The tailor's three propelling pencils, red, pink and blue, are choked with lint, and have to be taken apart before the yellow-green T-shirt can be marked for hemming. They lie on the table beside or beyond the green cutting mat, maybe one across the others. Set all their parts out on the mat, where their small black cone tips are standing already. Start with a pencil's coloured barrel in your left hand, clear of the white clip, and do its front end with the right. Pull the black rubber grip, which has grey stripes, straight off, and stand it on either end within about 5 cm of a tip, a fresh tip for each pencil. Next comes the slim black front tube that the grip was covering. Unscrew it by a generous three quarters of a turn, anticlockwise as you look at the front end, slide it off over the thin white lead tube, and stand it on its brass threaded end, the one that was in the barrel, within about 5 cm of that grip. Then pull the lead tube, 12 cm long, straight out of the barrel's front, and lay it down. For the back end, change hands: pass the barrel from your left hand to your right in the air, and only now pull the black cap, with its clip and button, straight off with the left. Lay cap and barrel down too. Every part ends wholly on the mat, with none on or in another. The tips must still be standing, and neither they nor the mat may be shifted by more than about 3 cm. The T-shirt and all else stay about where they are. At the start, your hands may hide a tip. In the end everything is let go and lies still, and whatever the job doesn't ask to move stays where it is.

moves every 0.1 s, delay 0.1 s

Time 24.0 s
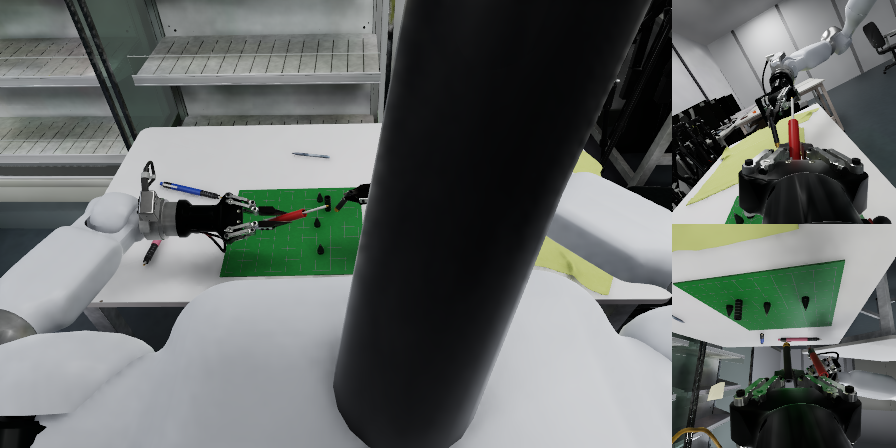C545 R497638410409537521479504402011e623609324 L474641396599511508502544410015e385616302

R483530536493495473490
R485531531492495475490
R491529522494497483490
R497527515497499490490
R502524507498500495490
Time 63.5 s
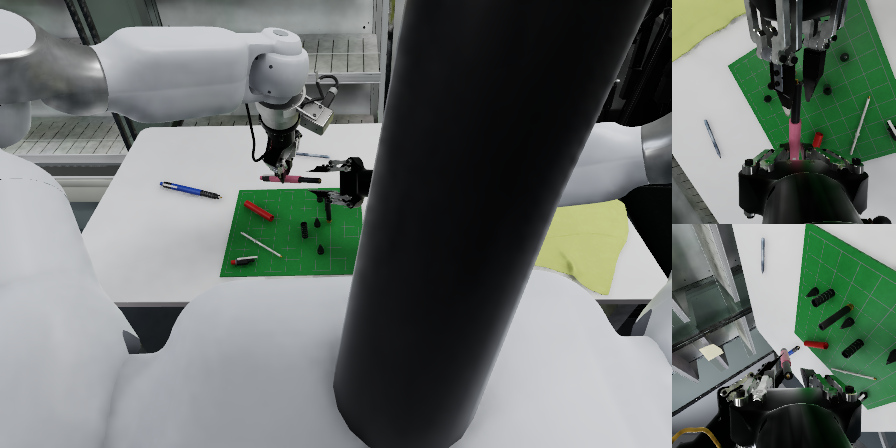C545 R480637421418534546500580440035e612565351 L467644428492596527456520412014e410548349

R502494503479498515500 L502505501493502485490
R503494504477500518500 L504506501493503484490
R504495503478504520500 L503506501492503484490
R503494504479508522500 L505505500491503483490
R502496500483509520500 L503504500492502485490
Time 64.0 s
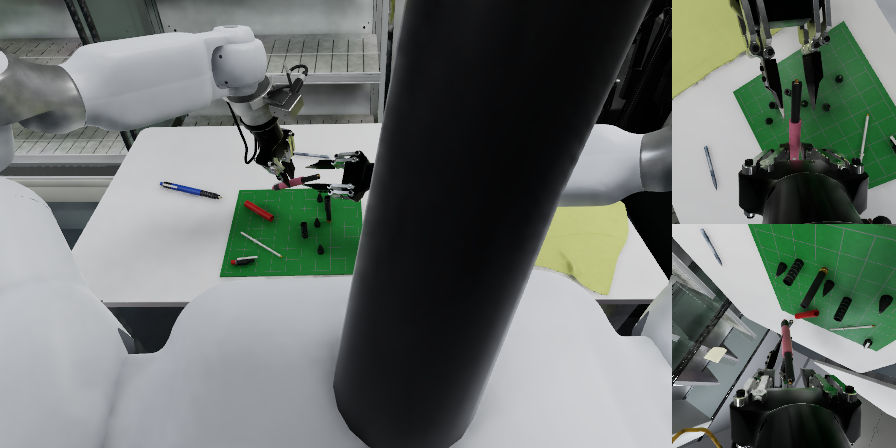C545 R480633421409523534479547414035e613571349 L471647427520597514456521413014e403555346

R501496499487509518500 L501504500493501488490
R501498499493505510500 L501503500496500494490
R500501498498501503500e503510496 L499502502
R501498501e503506497
R502501500
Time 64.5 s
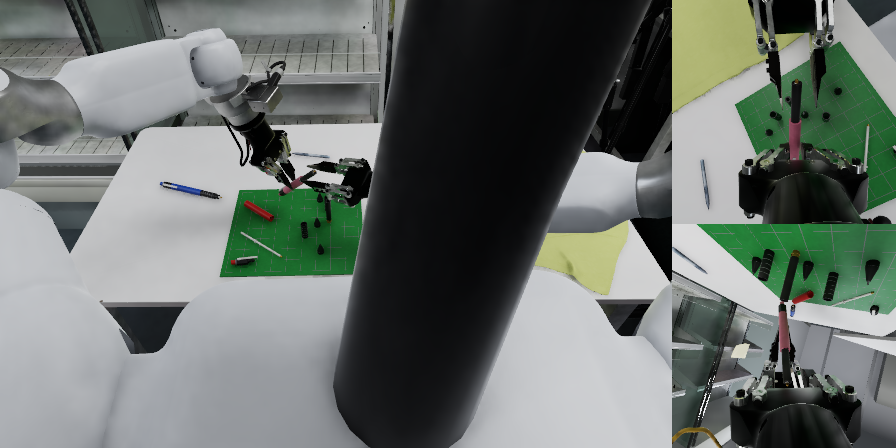C545 R480632420409511540464528411035e615579347 L471648427533594506457521412014e401560346

R502501501
R502500501
hold
hold
hold
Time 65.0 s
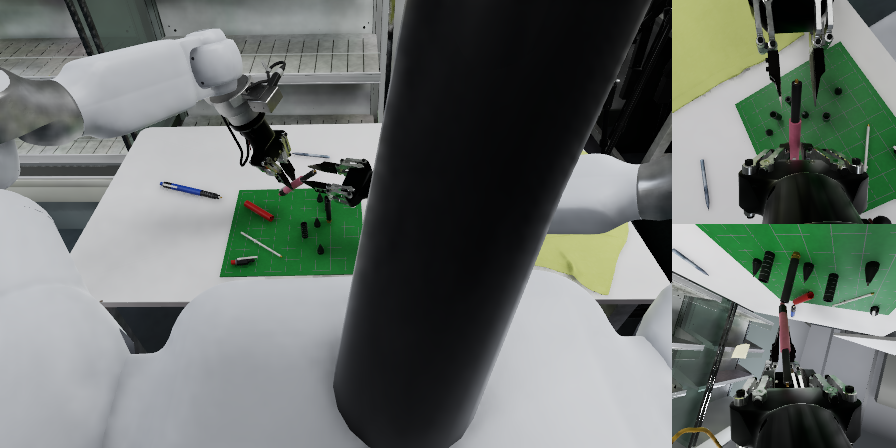C545 R480632421409511540464528411035e615580347 L471648427533594506457521412014e402560346

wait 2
R502499500500500500486
R503499501500501500486
R502499501500501500469
R500498500500500500476
R500499500500500500487
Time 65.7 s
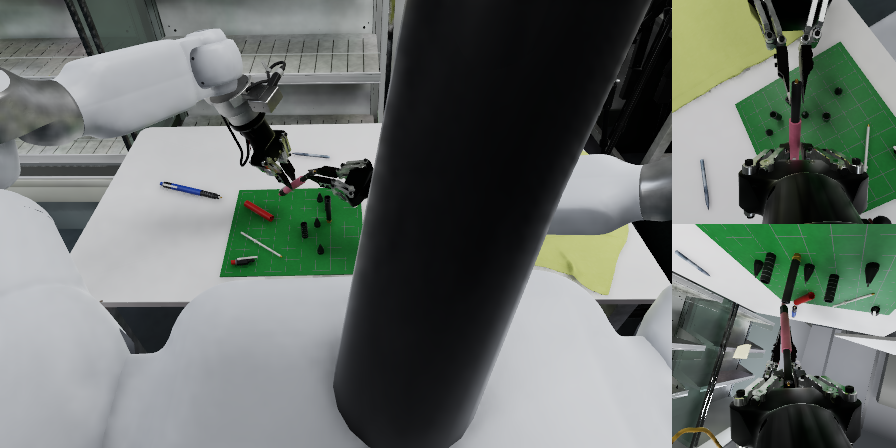C545 R481632421409511541463527411012e616579347 L471648427533594506457521412014e402560346

R500499501500500500491
R500499501500500500491
R500499500500500500491
R502497499
R503495498 L499500501
R508487493 L498502502
R513481488e518497481 L497504502
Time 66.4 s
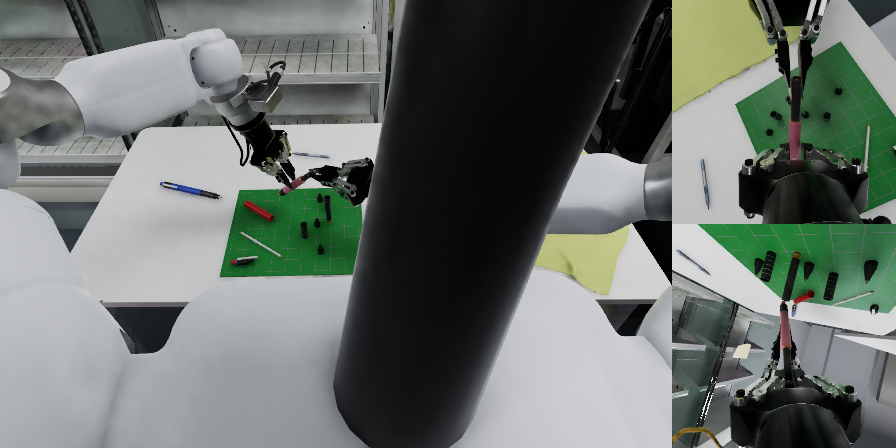C545 R482630420409511541463527411010e618579345 L471648428533594506457521412014e402560346

R515477486e521497478 L497504502
R515477485 L497505502
R513479486 L497505502
R511481488 L496504502
R505489493 L498503501
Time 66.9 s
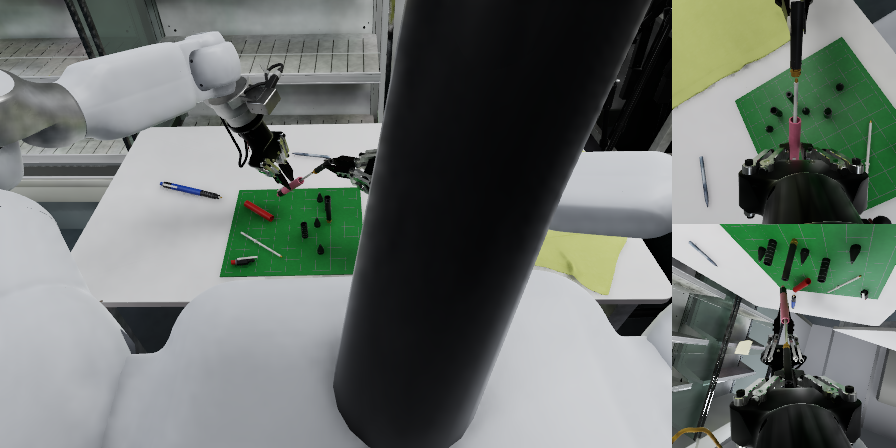C545 R490620414410512541463527411011e626576336 L470650429533594506457521412014e402561346

R501495497 L499502500
R499499499
hold
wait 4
R498507492496499496491
R497515484491498493491
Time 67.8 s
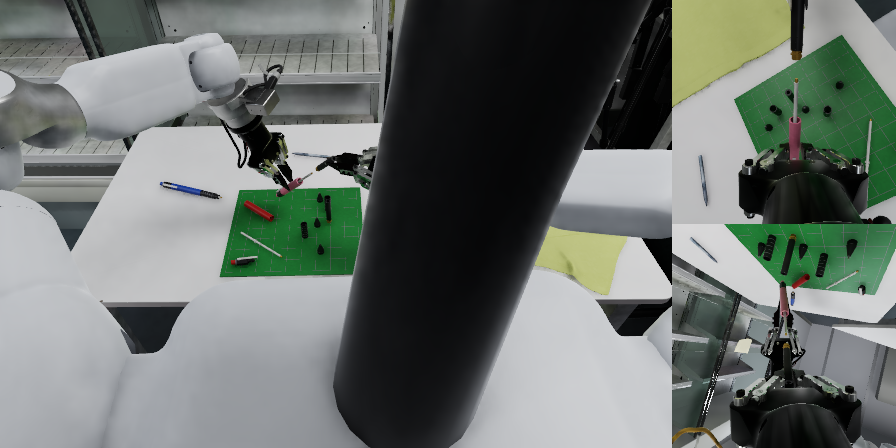C545 R491619413410513541464526411011e627574335 L470650429533594506457521412014e402561346

R492529479484499487490
R487542477479500481491
R480541483479501479491
R479540493480504478491
R481540505484505480491e461498540
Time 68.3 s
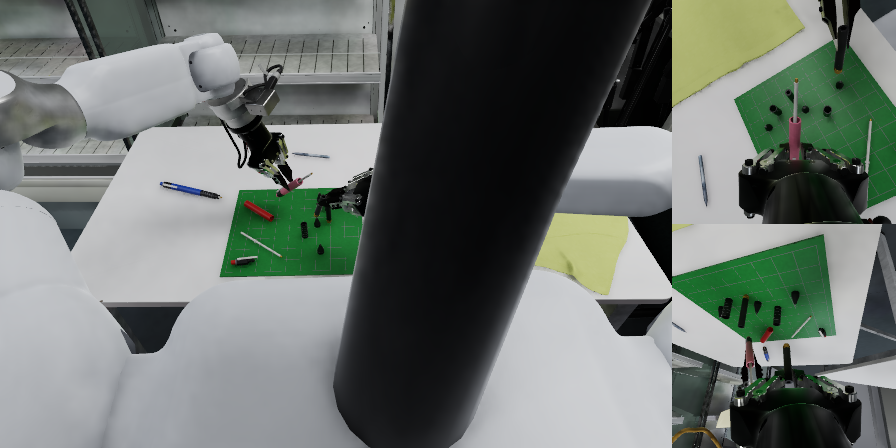C545 R486638404421552532467506406011e622569341 L470650429533594506457521412014e402561346

R484540511487505481490e457502538
R492537510492505488491
R495529506497502495491
R501524502
R500517500
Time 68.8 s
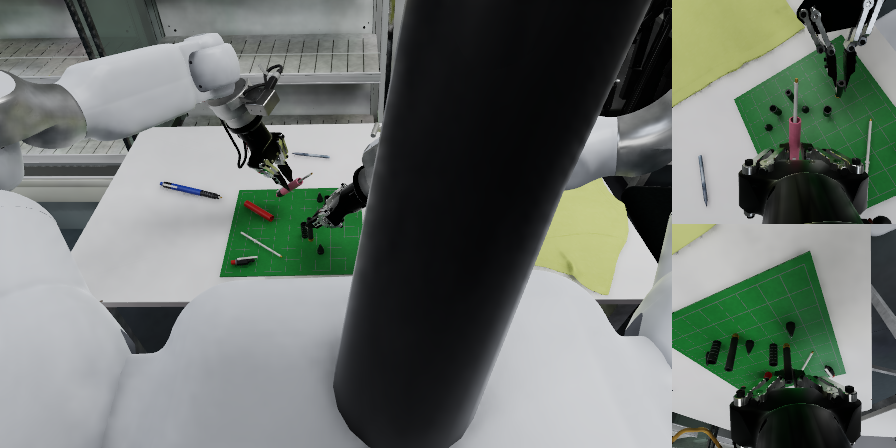C545 R480655406437573526461500408011e606569355 L470650429533594506457521412014e402561346

R500511500
R500509499
R500504500500500500518e497495502
R499502500500500500518e497493502
R500501501500500500514
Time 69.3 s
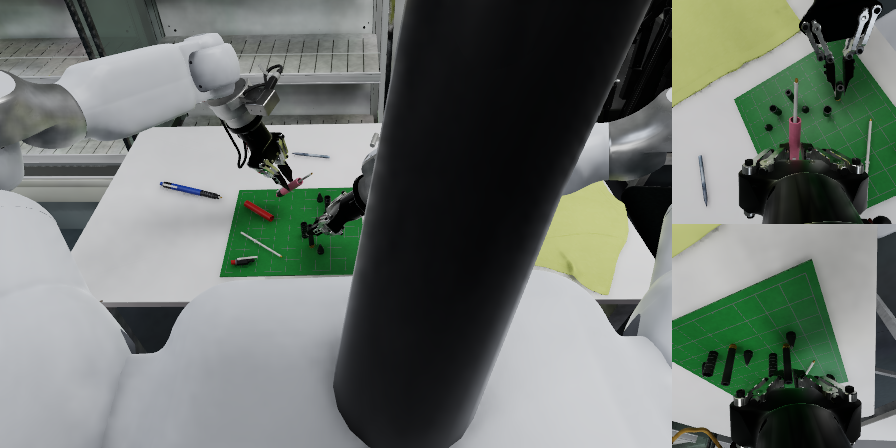C545 R480659406437573526461499408018e605570355 L470650429533594506457521412014e402561346

hold
hold
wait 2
R502496498
R505491497
R509482497495507504500
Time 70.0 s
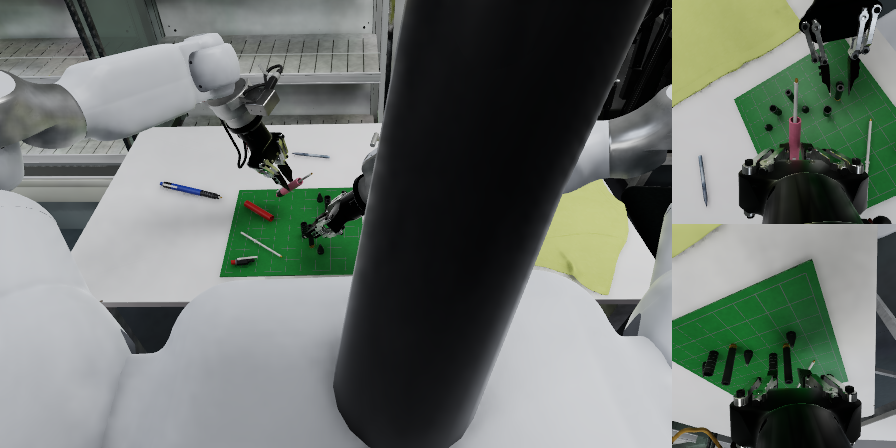C545 R481658406437573526461499408026e606570355 L470650429533594506457521412014e402561346

R512475497490513508500
R512477500481522515500 L501500502503500499490
R511482502473530522500 L502500504505501499490
R511489506468534523500 L503501505509501499490
R511491508466535523500 L505501508513501498490
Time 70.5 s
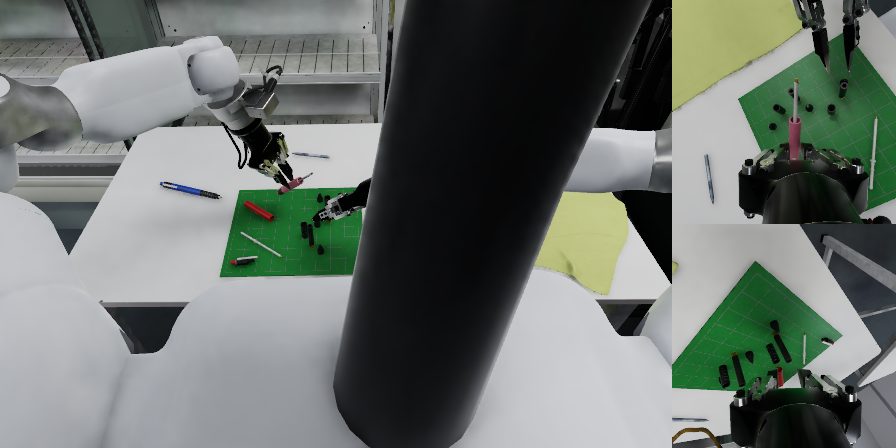C545 R486648406430566527436458436027e616573347 L470650431534593512457527414014e400562345

R510491511466536523500 L506501508514502498490
R512494512465535522500 L507502510515502499490
R509495511465534523500 L509501512516502499490
R510495514465535523500 L510501511517502499490
R510497514465535522500e506524487 L510500512518501500490
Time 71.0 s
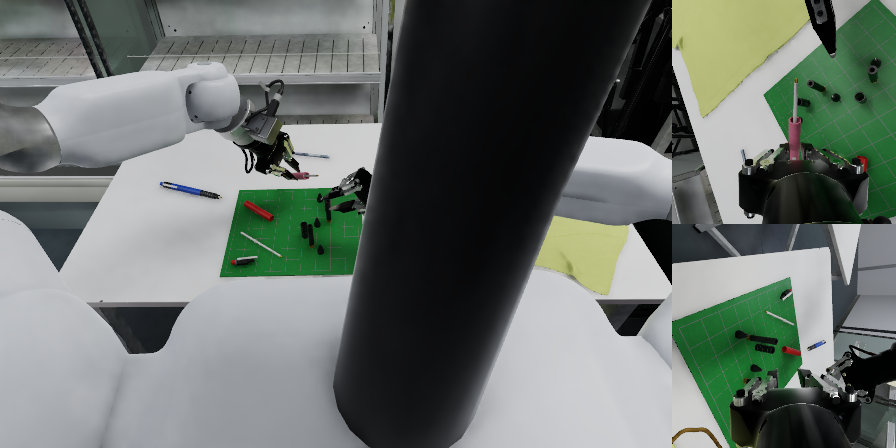C545 R490644412425556535450417524027e622583340 L473650439536585538455551427014e394564340

R509495514465534523500e504527487 L510501511518501500490
R507496513466535525500 L511500510518502500490
R508496515467536524500 L510500509518501500490
R505497513469536525500 L510499508518501500490e496517496
R503496515471536526500 L509499507518501501490e497519497
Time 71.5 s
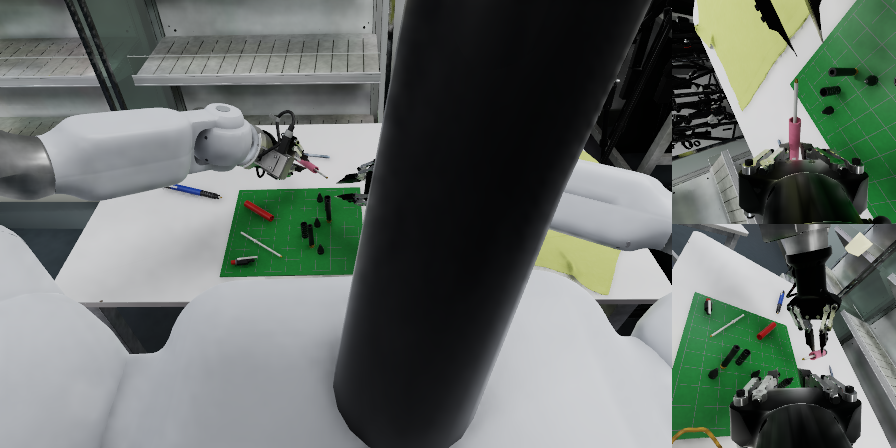C545 R495642421431552550521448583027e622596334 L478649447536567565453573450014e392568338

R500500513471536528500 L508498506518500501490
R500499515473538529500 L509496505518500500490
R494505515479532525500 L507499502515500501490
R490508517484526521500e470531506 L505502500512500501490
R489511520491516513500e479509514 L504501499507500500490
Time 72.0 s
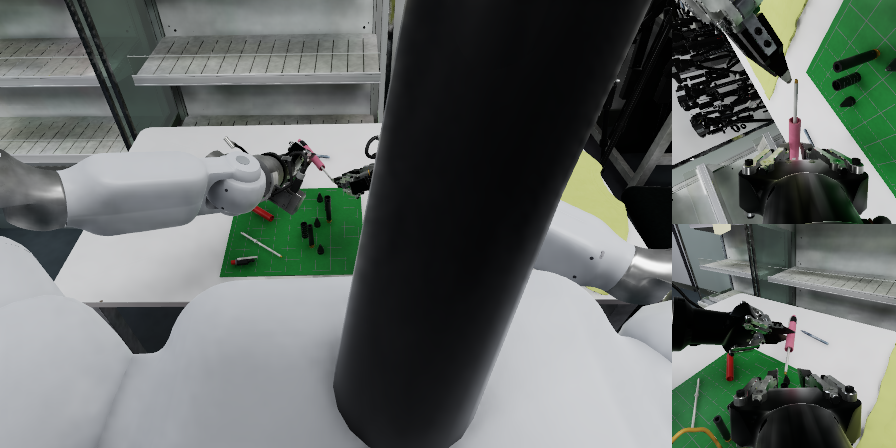C545 R494642430445550567580511558027e612618331 L481646451534544583451584475014e391576337

R488512521497506504500 L501503498
R491509516
R495506510
R498502505e501490508 Le499506498
R498499502e503490507 Le499506498
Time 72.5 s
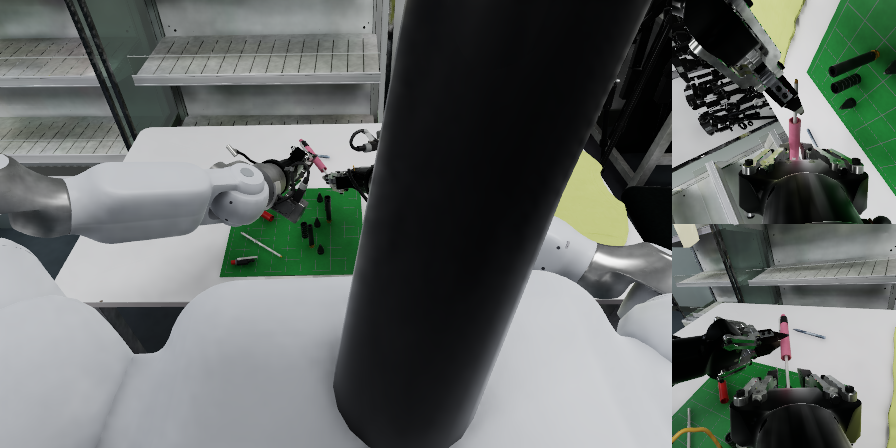C545 R489647437448550569585520549027e605621336 L482647451534541584451584479014e392577337

R501498502
R501499501
hold
R501499501
hold
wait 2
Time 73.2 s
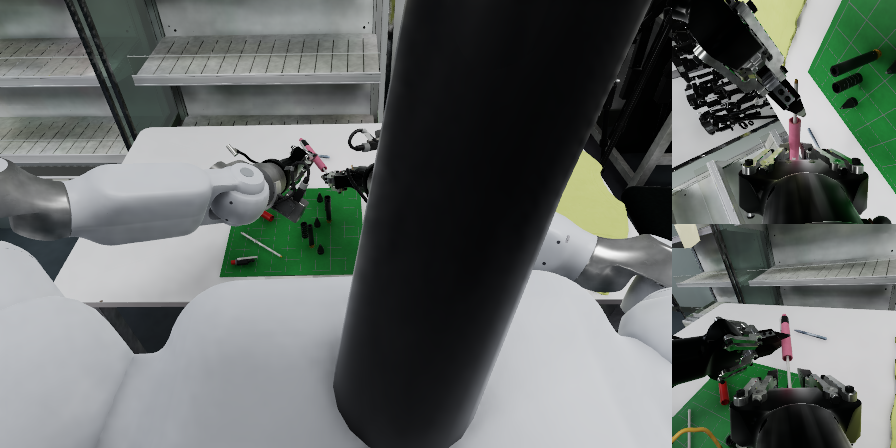C545 R489647437448550569585520549027e605618337 L482647451534541584451585479014e391579337

hold
R500500501500500500489
R500500503499500500489
R499500502499500500477
R498499501500499500482e502494504
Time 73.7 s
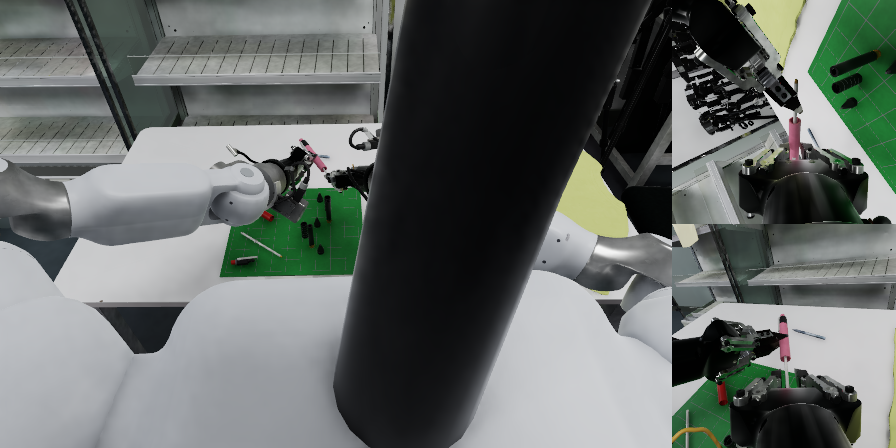C545 R490647438448551569585520549013e605618338 L482647451534541584451585479014e391579337

R498499499500499500491e502494503
hold
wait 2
R501500499 L500500502
R501500497 L499500503
R504501491 L496500507
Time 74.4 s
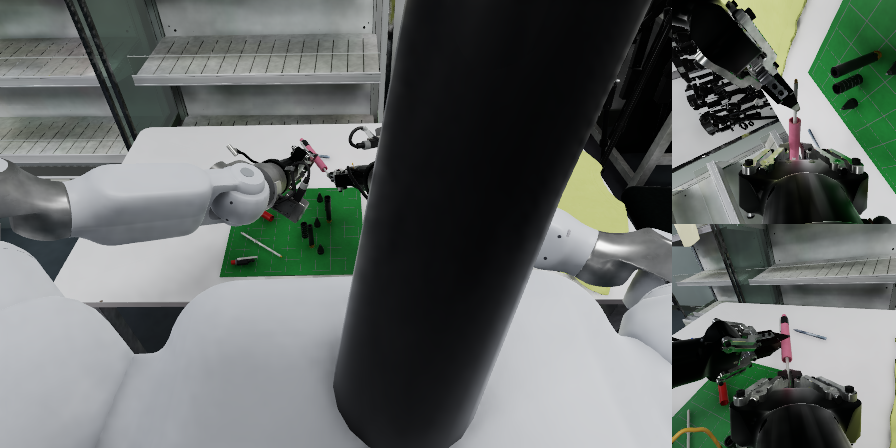C545 R490647438448551569585520549003e606616338 L482647451535541584451585479014e391579337

R506501485e514491494 L492499512
R507501481e517489493 L488498516
R508501482 L491497515e501505500
R507500484 L492497514e501506500
R505503484 L493499512
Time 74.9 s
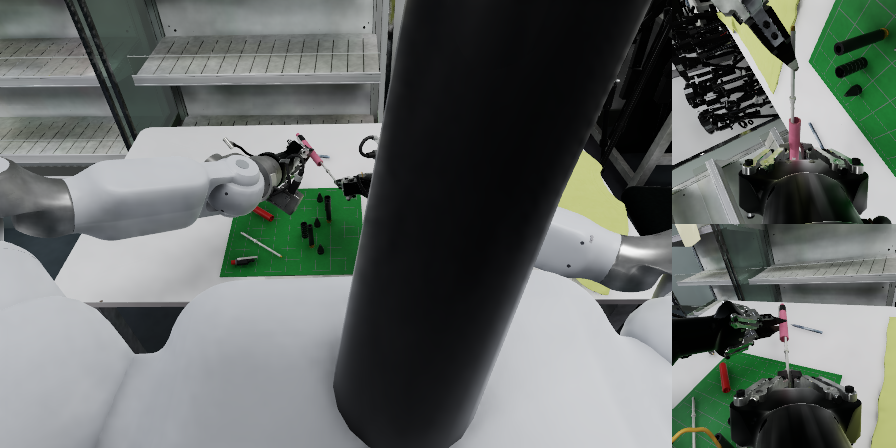C545 R494647431448550569585520549003e612614335 L479646456535541584451584479014e392579337

R503502491 L496500507
R500502496 L499499503
R499502498 L502499500
R499502498
hold
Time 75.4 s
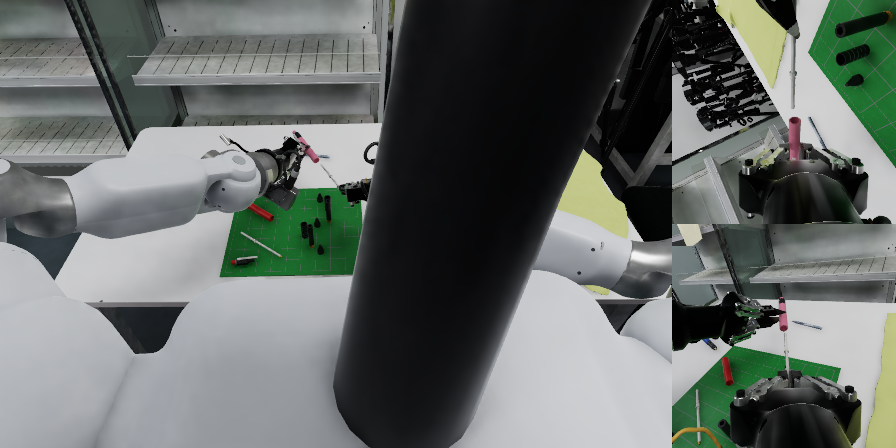C545 R495647428448551569585520549003e614613333 L477647458534541584451584478014e392580337

hold
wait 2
R507512506503498491498
R514524512505496481498
R509534510503496484498
R500538505500496491498
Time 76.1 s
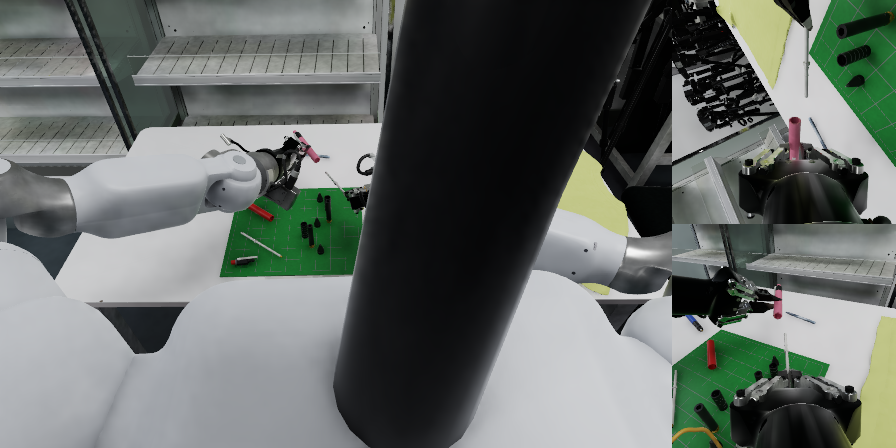C545 R498654430454555569585504553003e613612335 L478646458534541584451584479014e392580337

R499535501498497496498e496497507
R500525501e498496505
R501513502
R500510501
R498504501500500500516
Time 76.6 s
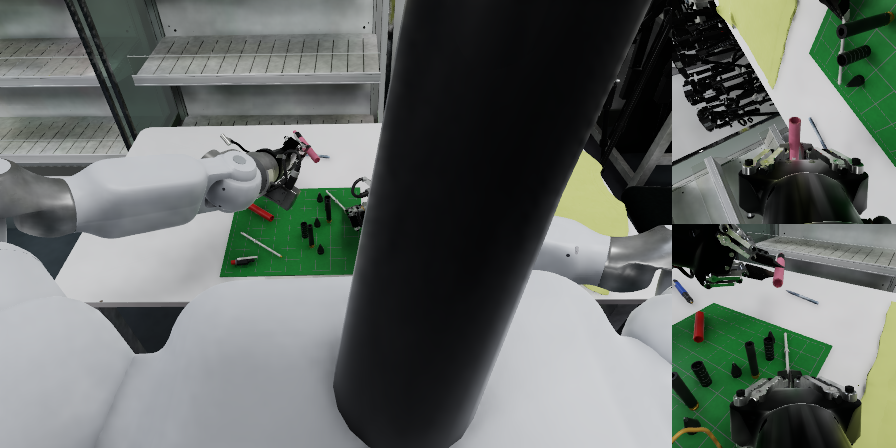C545 R498667431455558568583500556003e612611337 L478646458534541584451584479014e392580337

R498502500500500500516
R499500501500500500512
Re501495503
Re501495503
hold
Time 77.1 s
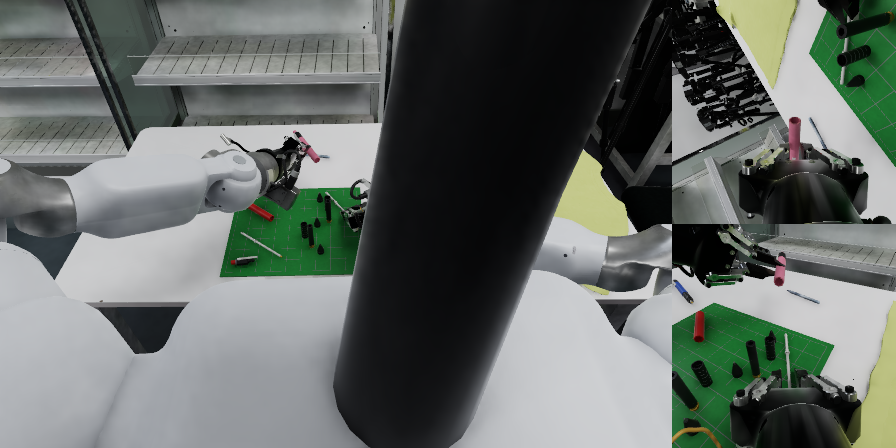C545 R497668431455558568583500556017e611611338 L478646458534541584451584479014e392580337

hold
hold
hold
hold
hold
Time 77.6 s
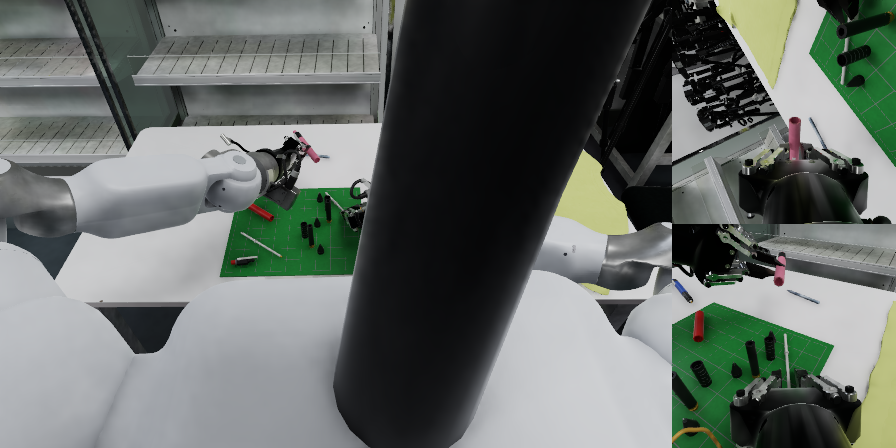C545 R498668431455558568583500556017e612611338 L478646458534541584451584479014e392580337

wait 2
R503494495
R505488491
R503472482495501511500 L499500488497500504490
R498458475489502522500 L499501475494500507490
R490454472483503530509 L499499452491500509490
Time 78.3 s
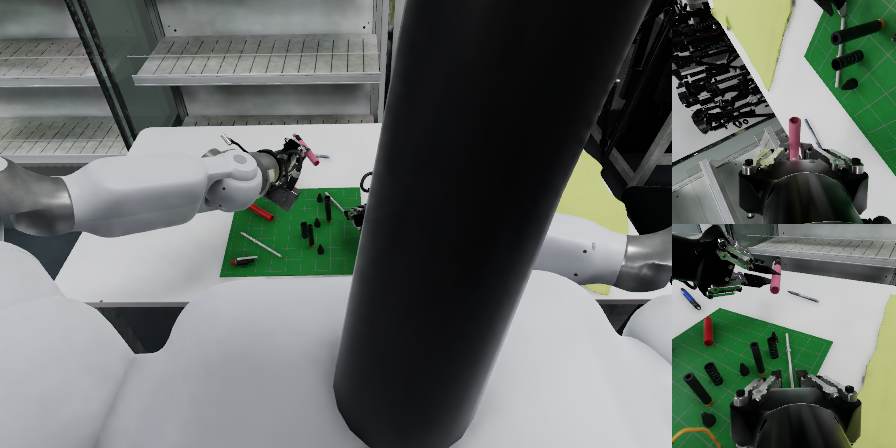C545 R499662426450558564583513554017e616609335 L477647455533546583448582475014e391578336

R479455470479503536509 L498501434488500511490
R473460477477504535513 L501500431487502512490
R471466484477504531509 L501499436488502511490e489488487
R469484499486502519506 L500498462493501507490e493498491
R471502511494501509500 L502497483497501502490
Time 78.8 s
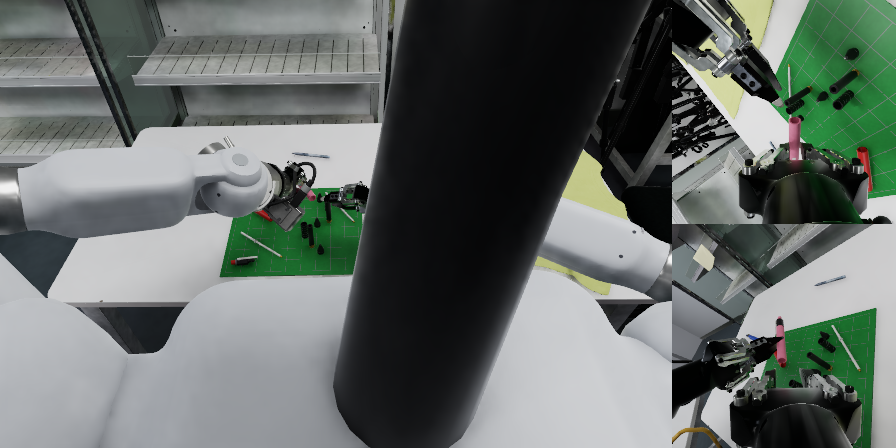C545 R488643414424545547562572530032e621611327 L477648426522567571434564460014e386569331

R478507512498500504500 L499499496
R487506509e486512506
R495502505e492508502
R498499501
hold
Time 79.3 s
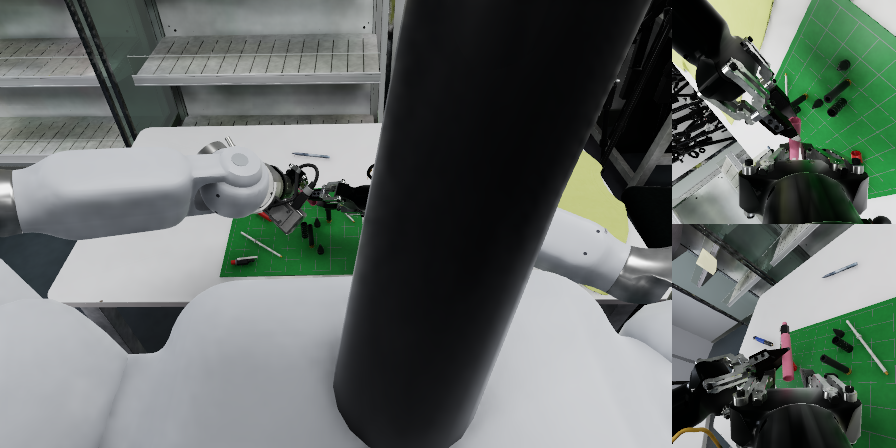C545 R481646418422543545558577527034e614616331 L477648424522569569433562459014e385570330

hold
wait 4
R498500499501500500491
R498501498501500500491
R498500498500500500469
R498500499500500500473
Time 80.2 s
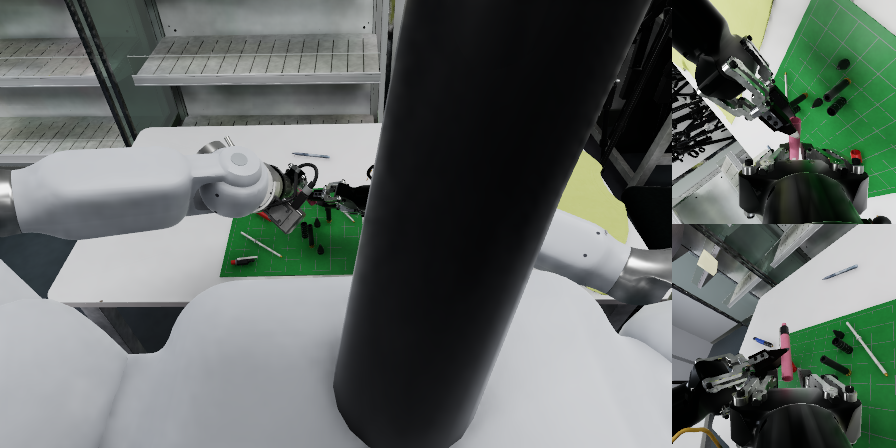C545 R481646417422543546558576528021e614616331 L477647424522569569433562459014e385570330

R498499500500500501485
R499499500500500501486
R499499500500500500486
R499499500500500500486
L501500500500500500518
L501500500500500500518
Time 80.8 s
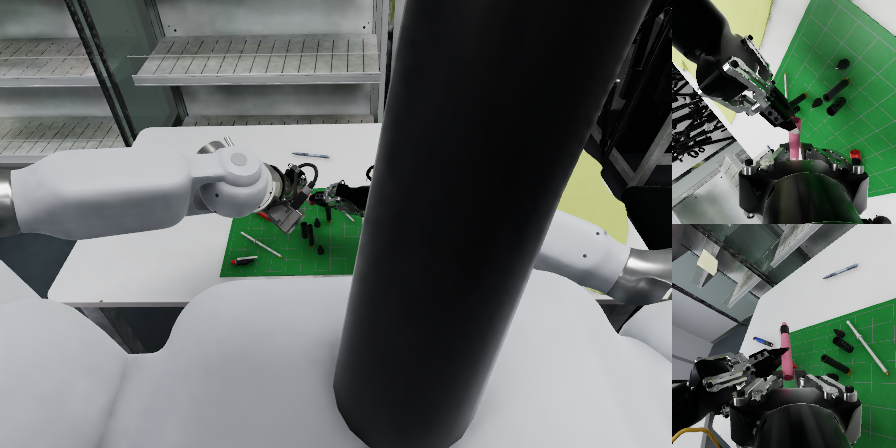C545 R480646417422543546558576528015e614617331 L477647424522569569433562459015e385570330

L501500500500500500516
L500501500500500500505
hold
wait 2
L498501505496503498500
L495501509492507496500
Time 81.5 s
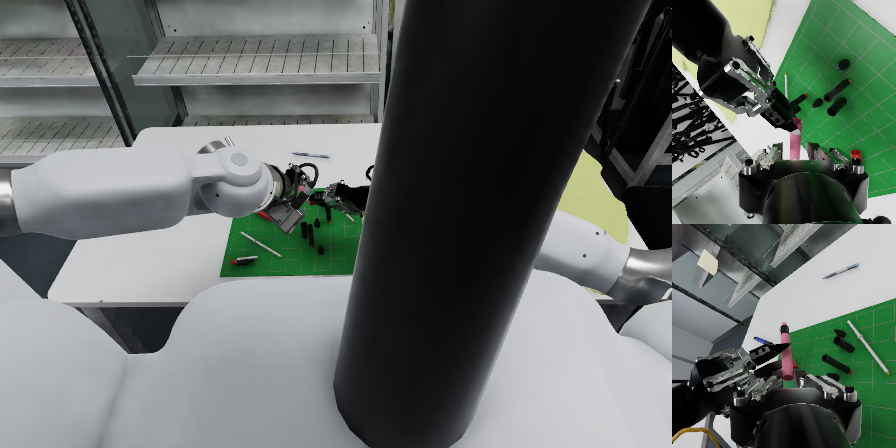C545 R480645417422543546558577528015e614617331 L478648423523570568433562459031e385569330

L488498518490509495500
L486497522489510494500
L484497524489509493500
L484498524488509493500
L487498522489509494500
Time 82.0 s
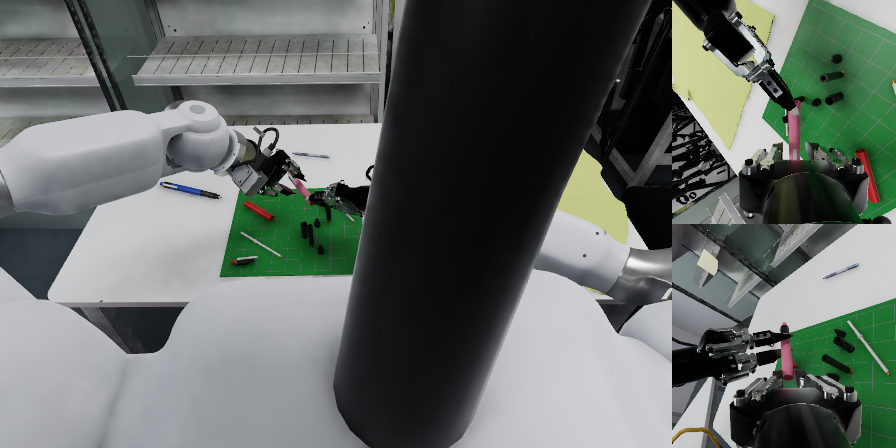C545 R480645417422543546558577528015e614617331 L475649429544578545432562460031e384568328

L488498521492507495500
L491499514496503497469e506505508
L494501507499500499469
L499501500499500500479
L500500499500500500487
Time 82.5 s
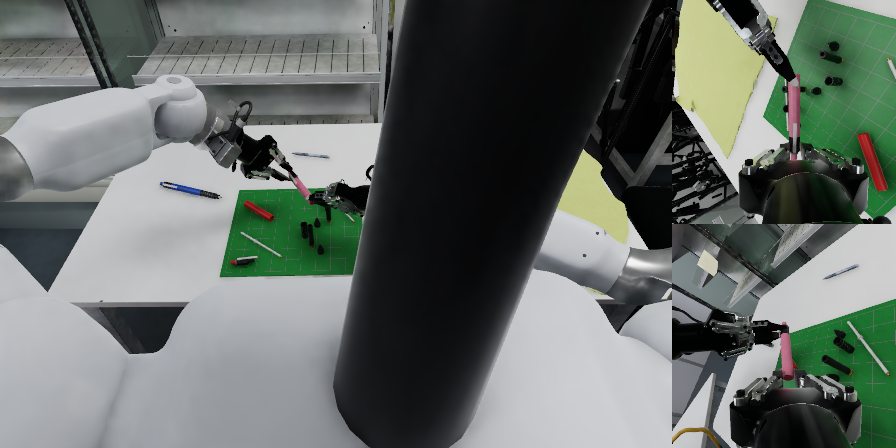C545 R480645417422542546558577528015e614617331 L471648435552578534433562460014e388569333

L500500499500500500487
L500500499500500500487
L499500502
L498500504
L494501511
L490501519
